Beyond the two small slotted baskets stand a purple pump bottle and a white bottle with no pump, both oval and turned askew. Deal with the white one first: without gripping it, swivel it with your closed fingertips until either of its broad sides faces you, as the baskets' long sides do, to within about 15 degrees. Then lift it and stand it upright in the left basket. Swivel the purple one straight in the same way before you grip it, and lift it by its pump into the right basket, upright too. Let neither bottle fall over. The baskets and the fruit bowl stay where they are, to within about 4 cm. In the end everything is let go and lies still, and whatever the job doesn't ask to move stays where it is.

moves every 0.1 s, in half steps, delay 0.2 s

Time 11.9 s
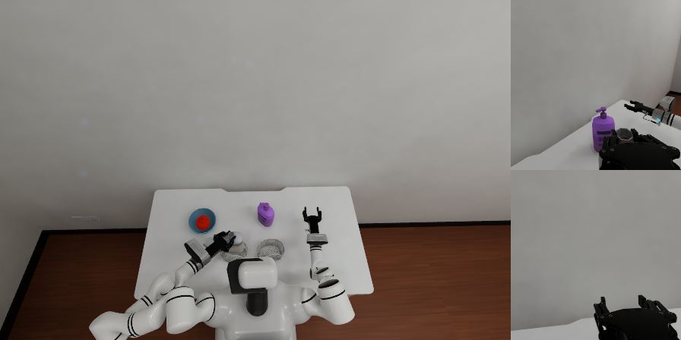C557 R575830408499498600600504501062e571782307 L475790355565531569572501431030e389746258

L502596502
L504582502
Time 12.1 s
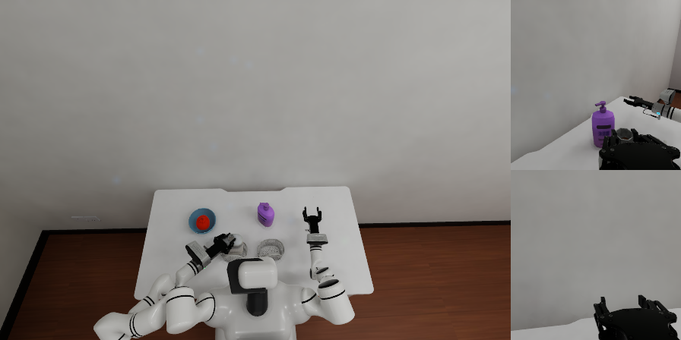C557 R575830408499498600600504501062e571782307 L474799355565532569572502431030e391751258

L504564502
L504544502
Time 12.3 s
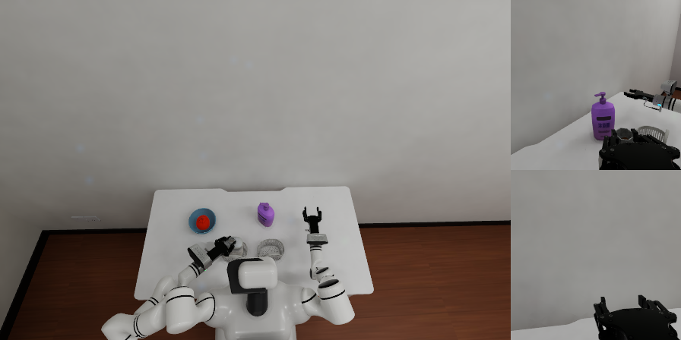C557 R575830408499498600600504501062e571782307 L474809355565532569572502431030e395756258

L504532502
L504514502500500498519
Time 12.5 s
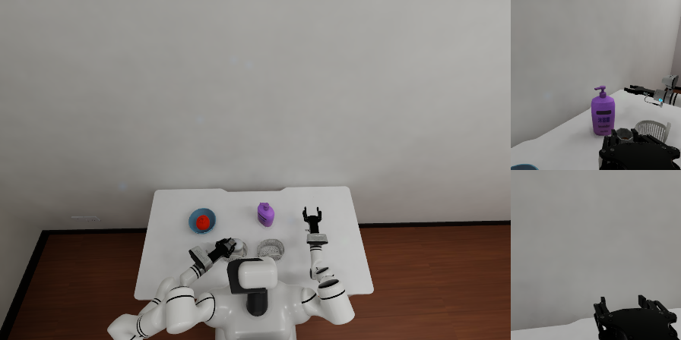C557 R575830408499498600600504501062e571782307 L474814355565532569572501431030e397759258

L502506500500500498519
L500504500500500500516
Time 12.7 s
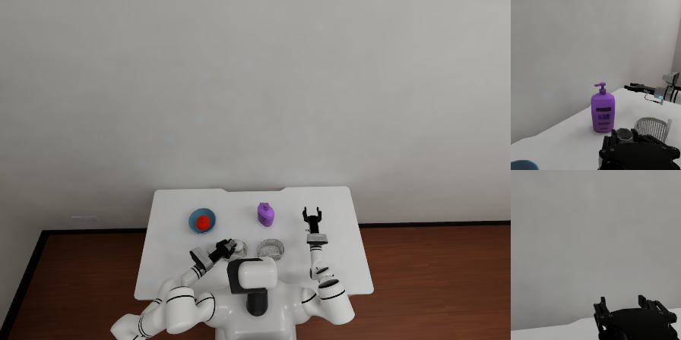C557 R575830408499498600600504501062e571782307 L474816355566531569572501431031e398761258

L498504502
L498504502
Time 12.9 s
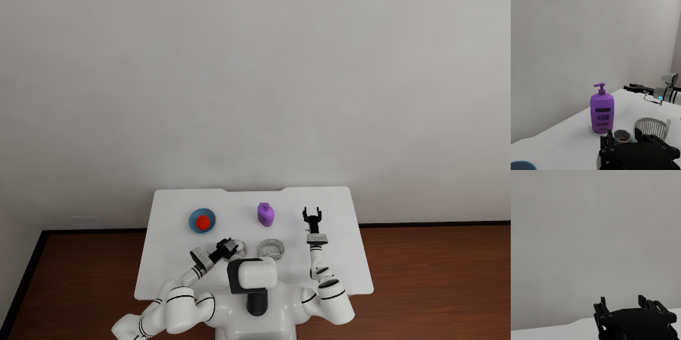C557 R575830408499498600600504501062e571782307 L474816355566531569572501430047e398761258

L498504502
L498504502
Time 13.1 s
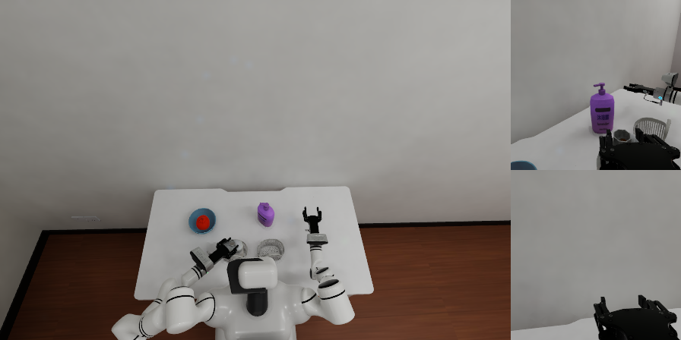C557 R575830408499498600600504501062e571782307 L474816355566531569572501430047e398761258

hold
hold
hold
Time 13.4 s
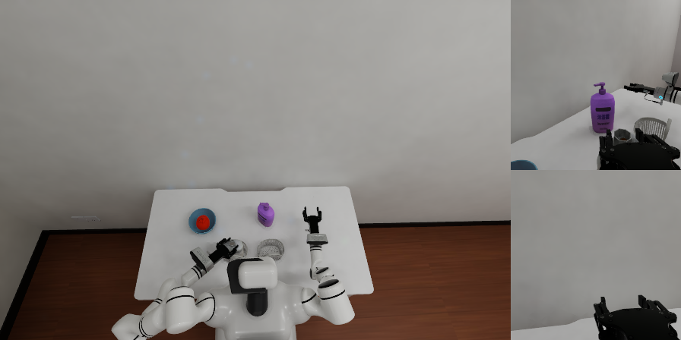C557 R575830408499498600600504501062e571782307 L474816355566531569572501431047e398761258

R473502488488498499500 L477490483
R447504477476498499500 L454482463
R436490470470496500500e607430546 L412476461500502500500
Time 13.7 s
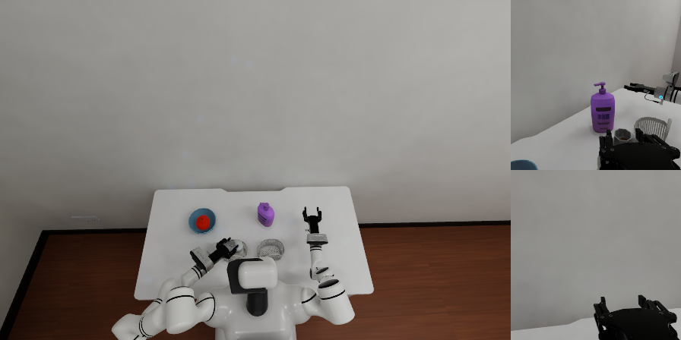C557 R572832407498502600600503502062e576780309 L473815354566531569572501430047e397759256

R436484468468498498500e578438539 L388472467500506500500
R445488475474498500492 L385476471
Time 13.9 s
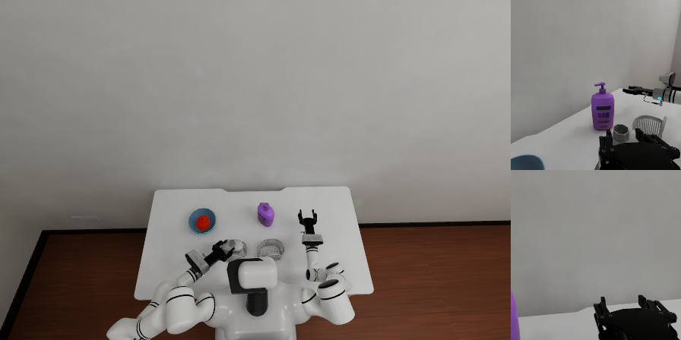C557 R565832403497512599600502503062e585774313 L466813349567530568571501430047e395754254

R461496482480498501492 L404476468500504502500
R457500477478498499482 L427482474
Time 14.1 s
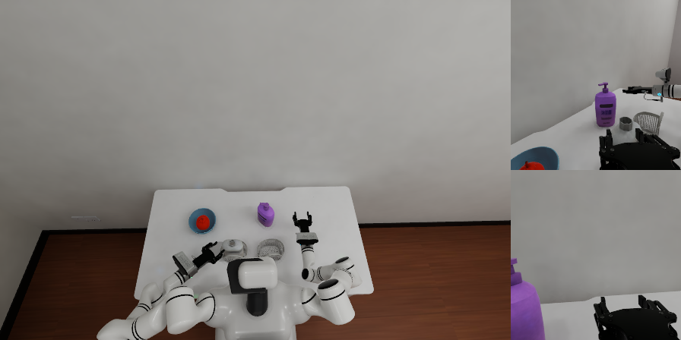C557 R558831400496522597600503504060e590770316 L454810347568531567570502429047e392748253

R443502473474498498486 L443486483500502500500
R440500470474498498479 L473492490
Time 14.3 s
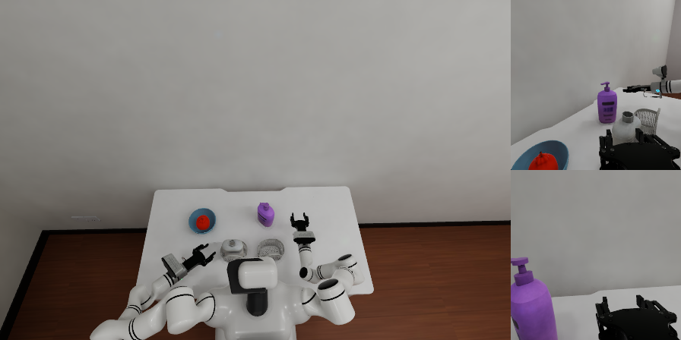C557 R554832398495530595600501504050e591767318 L446808344568531566569502428047e390744253

R440500470474498498486 L490496499
R438502468474498498479 L502494500
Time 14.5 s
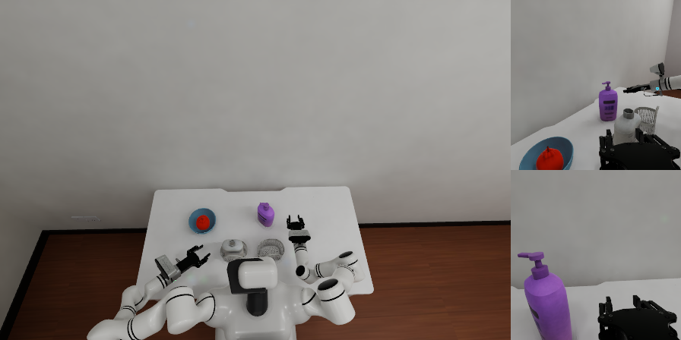C557 R547832394495539592600501505037e591766320 L442808343568532566569502427047e389743253

R434504466476498501486 L500496500
R434506468478496501483
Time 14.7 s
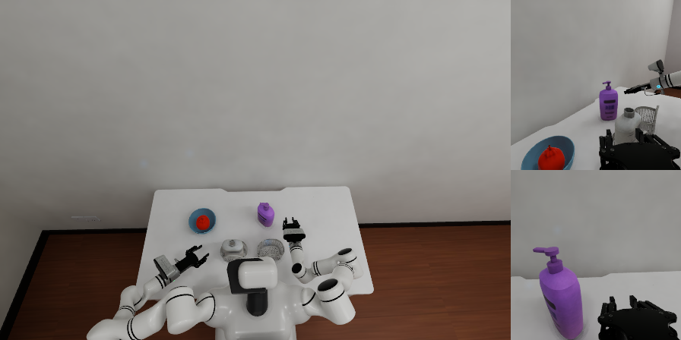C557 R541832391495548588600500506025e589765323 L442808343569531566569502427047e389742253

R436506470478496499490
R439506474480498499487
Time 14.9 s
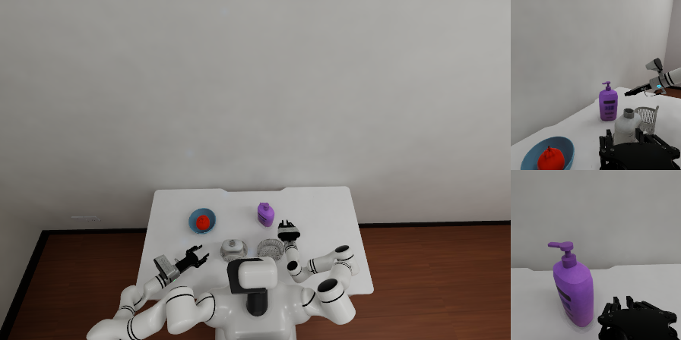C557 R535833388494555583600500508013e586764325 L442807343569531566569502427047e389742253

R437506474482498499493
R430508472482498499500
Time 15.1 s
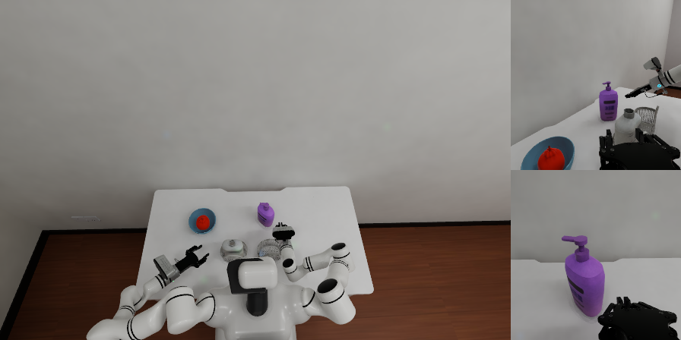C557 R529834385494561579600500508001e582764327 L442807343569531566569502427047e389742253

R420510471480496499500
R431510478484496499500
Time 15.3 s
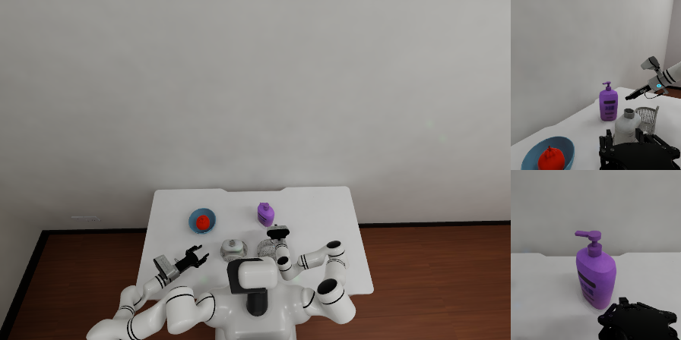C557 R523834383494566575600499509000e576765329 L442807343569531566569501427047e389742253

R447508485488498499500
R474504493494500498500
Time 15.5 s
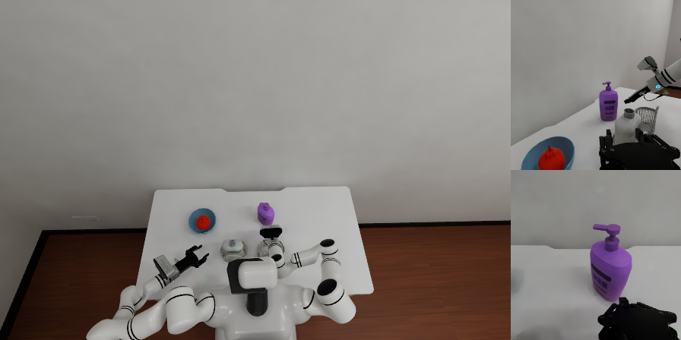C557 R515835380493571571599500510000e571765331 L442807343569531566569501427047e389742253

R490500497
hold
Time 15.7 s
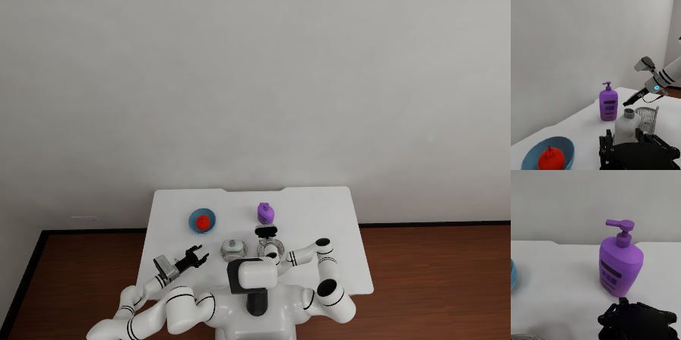C557 R512836379493572569599500511000e568765331 L442807343569531566569501427047e389742253

hold
hold
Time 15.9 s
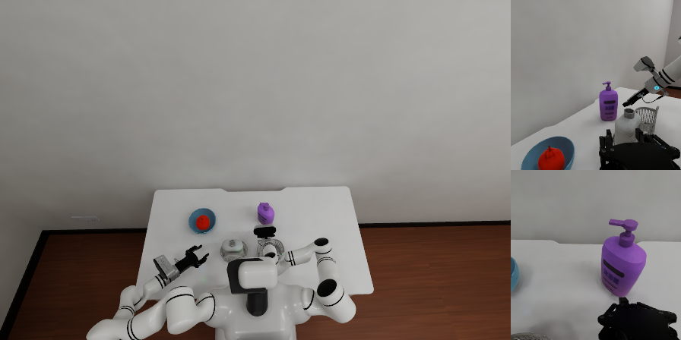C557 R512836379493572569599499510000e567765331 L442807343569531566569501427047e389742253

R499526520
R498550540
R497556544
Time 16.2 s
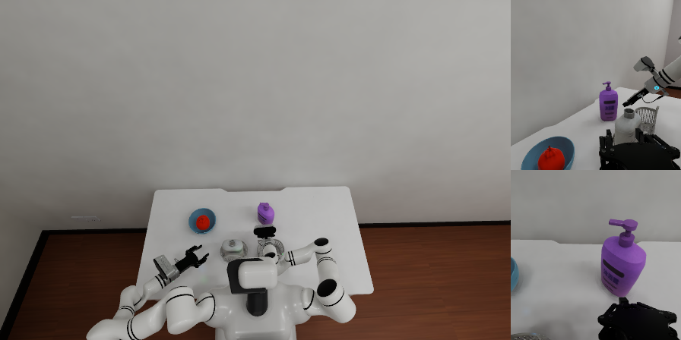C557 R512838381494572569599499510000e567765331 L442807343569531566569501427047e389742253

R496554538
R504536532
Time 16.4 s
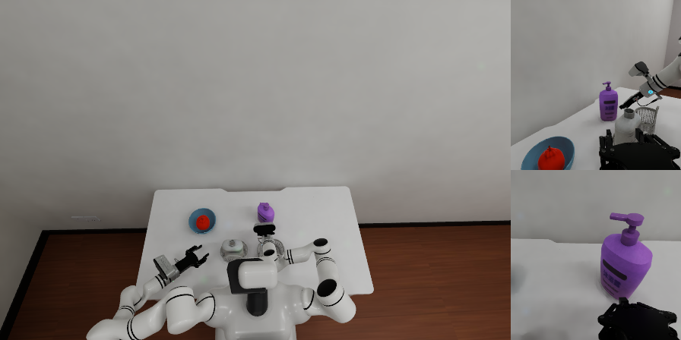C557 R512844386494572569600499510000e566766331 L442807343569531566569501427047e389742253

R510520529
R528508534
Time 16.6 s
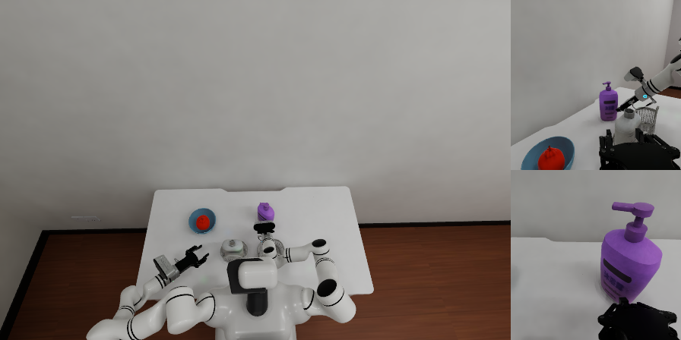C557 R512848390494572569599499510000e565766331 L442807343569531566569501427047e389742253

R540502538500502502500
R549498551
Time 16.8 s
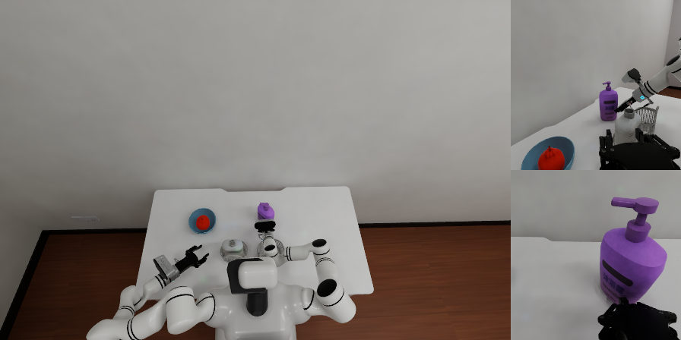C557 R513849392493573568599500511000e566766331 L442807343569531566569501427047e389742253

R547498555
R535496554500504500500e509476517
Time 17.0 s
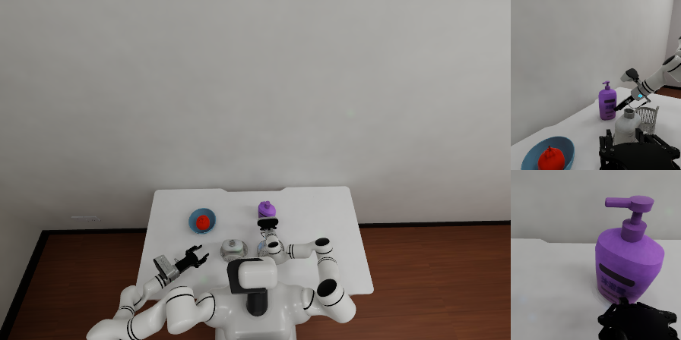C557 R518849396493573568599500510000e569764332 L442807343569531566569501427047e389742253

R523496551e499478516
R508494531
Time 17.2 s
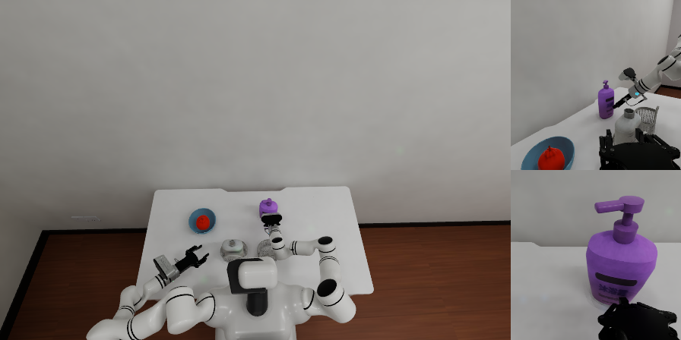C557 R522850402494573568600500509000e570762333 L442807343569531566569501427047e389742253

R501496510
hold
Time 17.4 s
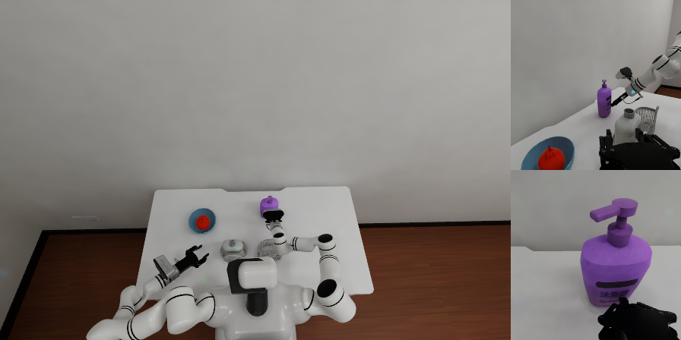C557 R524849405495573568600500508000e570761334 L442807343569531566569501427047e389742253

hold
hold
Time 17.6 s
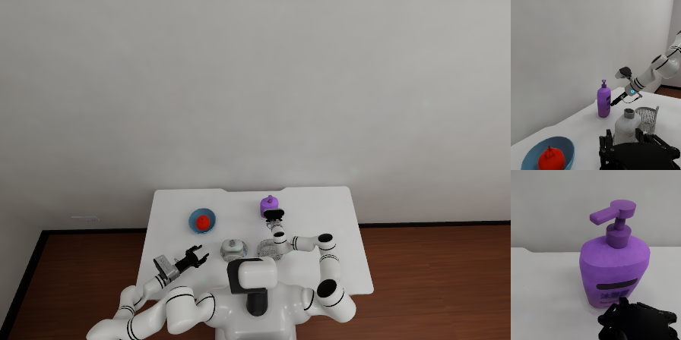C557 R524849405495573568600500508000e570761334 L442807343569531566569501427047e389742253

hold
R501486486504496500500
R506472470506494500500
R515462475516488501514
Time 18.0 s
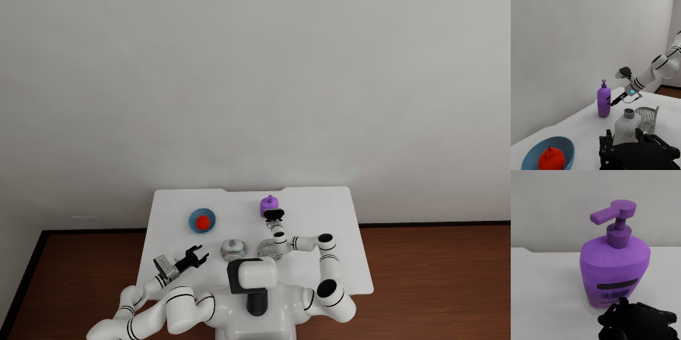C557 R522847404493572569600501510000e572761334 L442807343569531566569501427047e389742253

R519450491528480502506
R520442497534474504512
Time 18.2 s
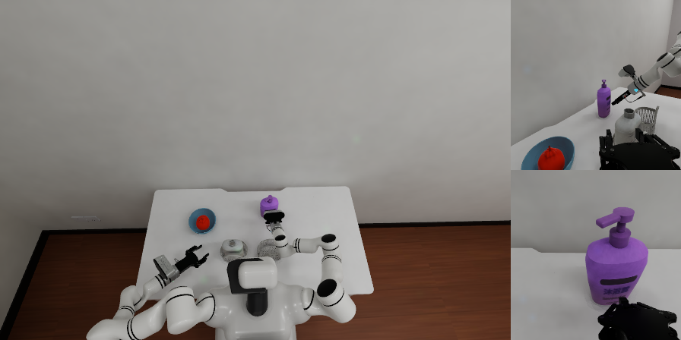C557 R522843401489568572599501514002e576761333 L442807343569531566569501427047e389742253

R518438499534474506507
R516438501534472508519
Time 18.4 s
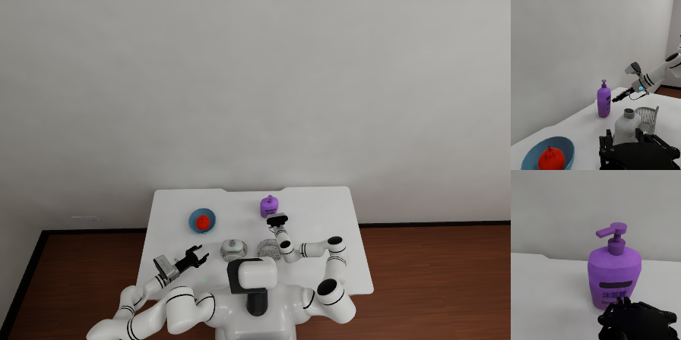C557 R523837401480559579597501524008e583761330 L442807343569531566569501427047e389742253

R512440499531472510514
R510448503529472510520
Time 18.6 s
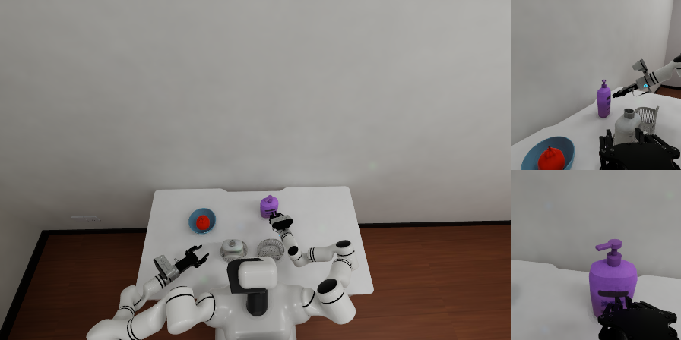C557 R524830402470547583594501533018e591760326 L442807343569531566569501427047e389742253

R506452506529474510513
R503464512526476507516
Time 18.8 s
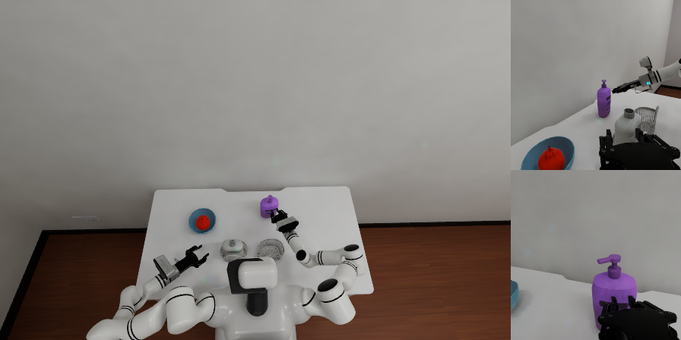C557 R524823402460536584590502543031e596759322 L442807343569531566569501427047e389742253

R497472516522478507510
R493484516516482505507
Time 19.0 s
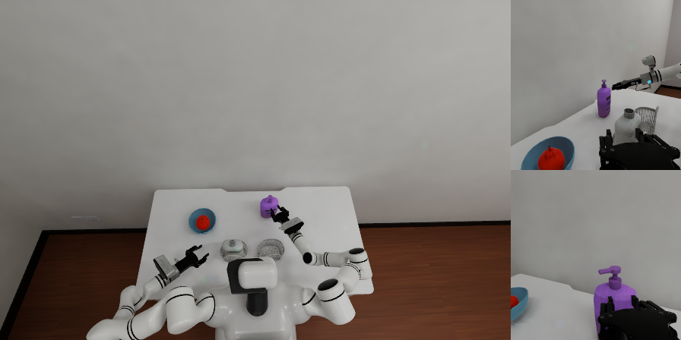C557 R524819404451526583587502550041e598759320 L442807343569531566569501427047e389742253

R489488515514486503500
R490494507508492502500
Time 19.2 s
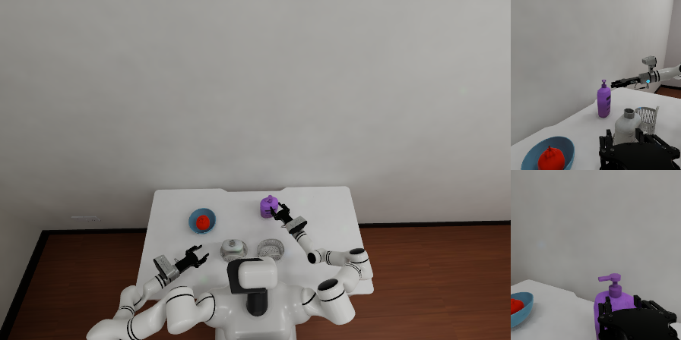C557 R524817406446521581583501555047e598759321 L442807343569531566569501427047e389742253

R494498500
R496502496
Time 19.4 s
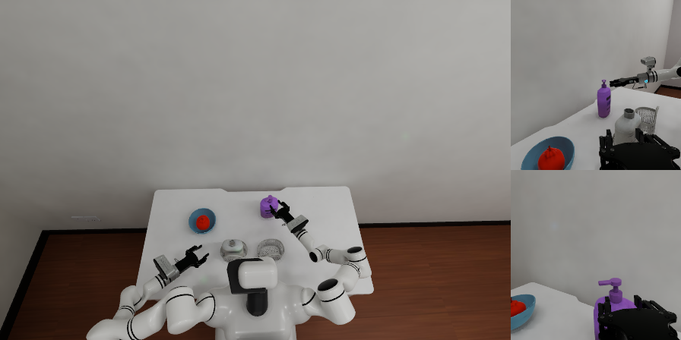C557 R524816407443517580582500558047e597759322 L442807343569531566569501427047e389742253

hold
hold
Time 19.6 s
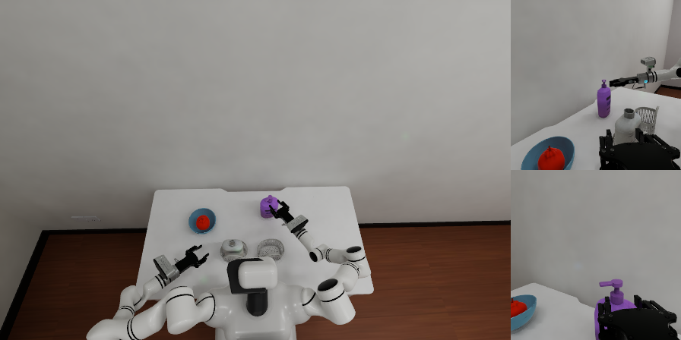C557 R523816407443517580581500558047e596759322 L442807343569531566569501427047e389742253

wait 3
R487504521
R474508541
R468506540
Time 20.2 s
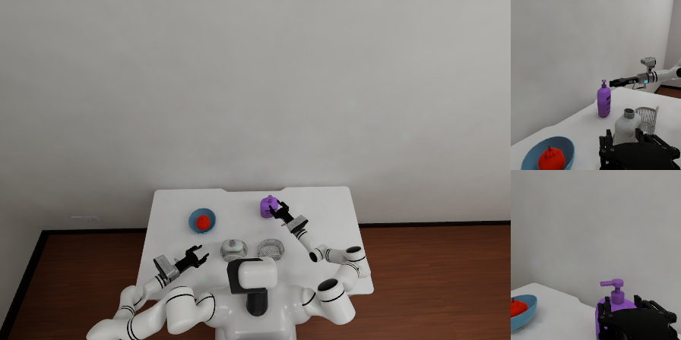C557 R523817408443517580581500558047e595760323 L442807343569531566569501427047e389742253

R470504532
R483502519500500500460
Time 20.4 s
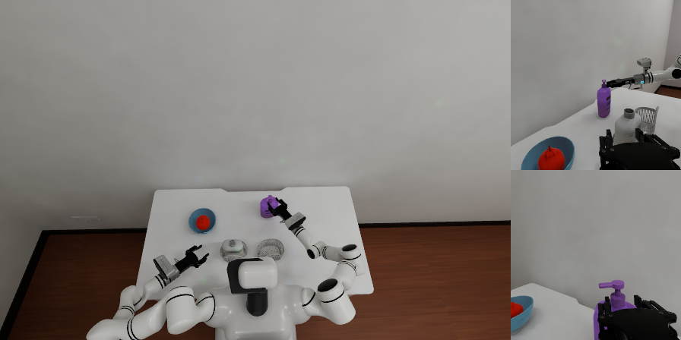C557 R520818412443517580581500558047e591761325 L442807343569531566569501427047e389742253

R490500507500500500460
R498500504500500500466
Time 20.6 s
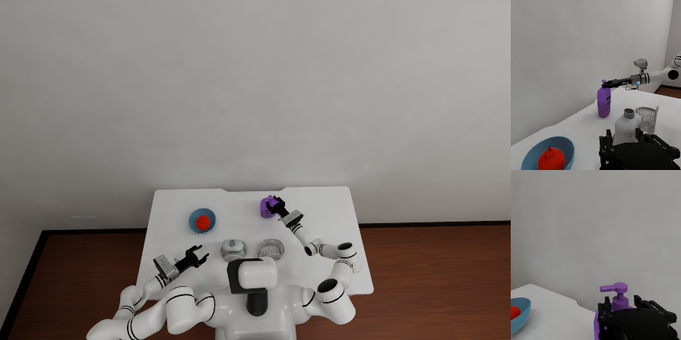C557 R518818414442517580581500558035e589761326 L442807343569531566569501427047e389742253

R500500504500500500474
R500500502500500500474
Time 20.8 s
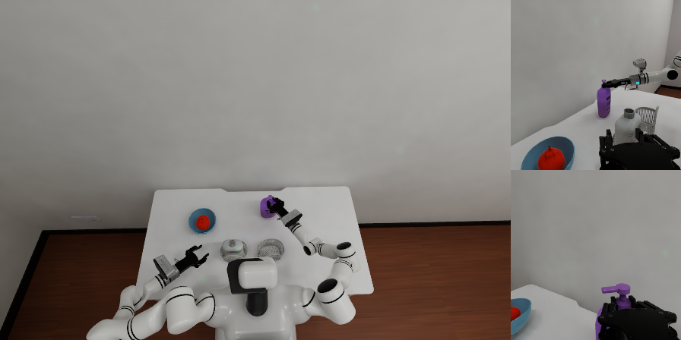C557 R517818415443517580581500558027e588761326 L442807343569531566569501427047e389742253

R500500502500500500474
hold
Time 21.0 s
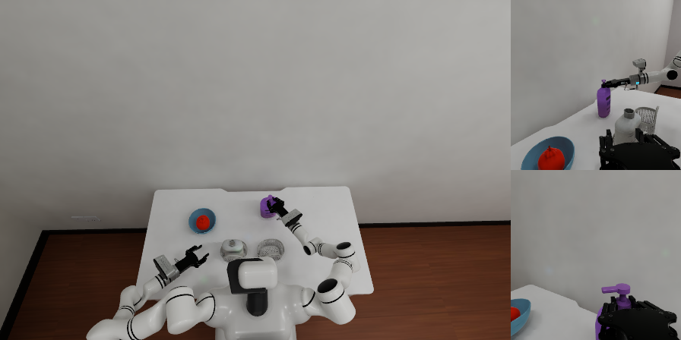C557 R517818415443517580581500558027e588762326 L442807343569531566569501427047e389742253

R499480482
R500460464
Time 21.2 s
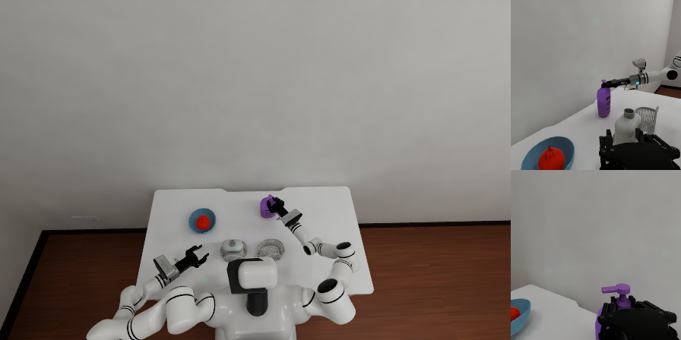C557 R517818415443517580581500558027e589761326 L442807343569531566569501427047e389742253

R503432442500504502490
R510410432504506502490
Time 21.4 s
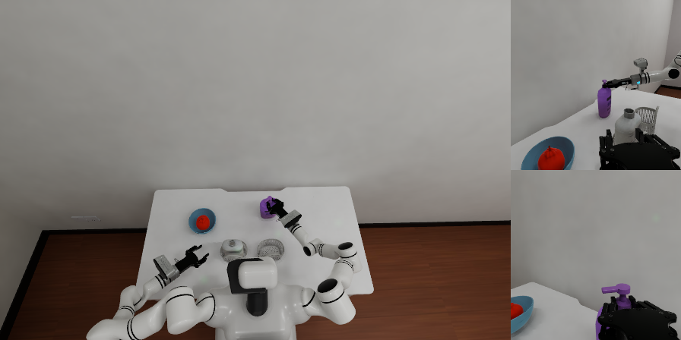C557 R516817410442520579580500560027e593760325 L442807343569531566569501427047e389742253

R513408421502506506490
R515410419502506504490
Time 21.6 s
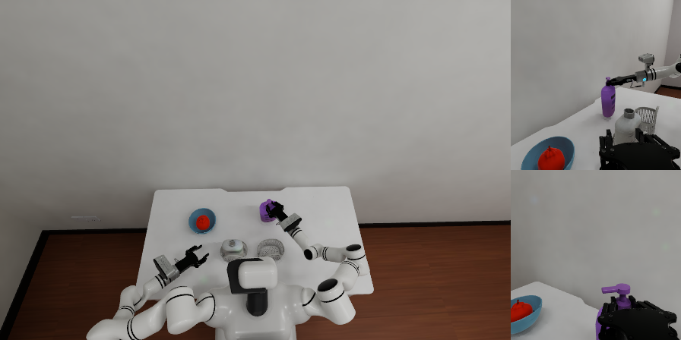C557 R515809402442520579581499559027e599757321 L442807343569531566569501427047e389742253

R515410417504506504490
R511418410504506504490
